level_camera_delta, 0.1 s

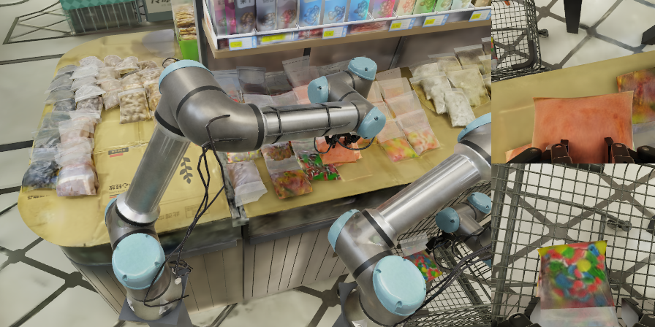R 784 1184 615, -8 100 -6, -94 -9 -32, 88. L 322 764 776, -1 100 0, -100 -1 -7, 36. Camera 924, 0 74 68, 100 -1 0

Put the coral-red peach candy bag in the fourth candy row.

R500500500500500500500 L593538518500477500464
